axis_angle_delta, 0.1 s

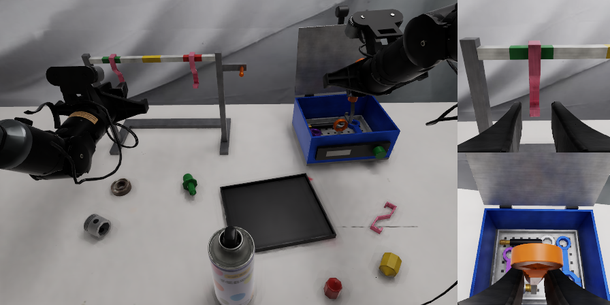R 517 -232 171, 68 4 -74, 7 -100 0, 16. L 541 233 176, 100 -3 -8, -3 -100 0, 25. Camera 16 -12 480, 73 4 -68, 1 -100 -5

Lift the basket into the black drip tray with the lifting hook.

right position: 0.2 -1.0 -2.1; rotation: 0.95 -0.21 -0.24 0.6; gripper: 0.0
left position: 0.0 0.0 0.0; gripper: 2.5
